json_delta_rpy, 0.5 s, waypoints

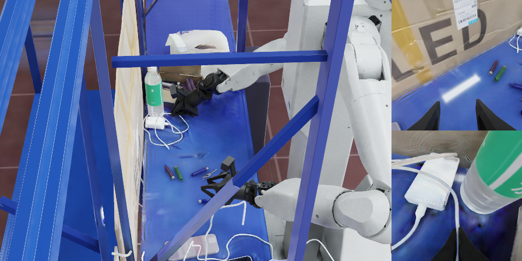R 495 -252 27, 73 -5 -68, 9 -98 17, 2. L 400 225 146, 82 -50 -29, -55 -82 -14, 37. Camera 503 1522 1564, -4 -74 -68, -100 5 0

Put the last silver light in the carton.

{"right": {"position": {"x": 1.4, "y": 0.6, "z": 1.5}, "rotation": {"roll": 0.1, "pitch": -0.3, "yaw": -0.5}, "grip": 0.00}, "left": {"position": {"x": -0.2, "y": -0.2, "z": -0.1}, "grip": 0.42}}
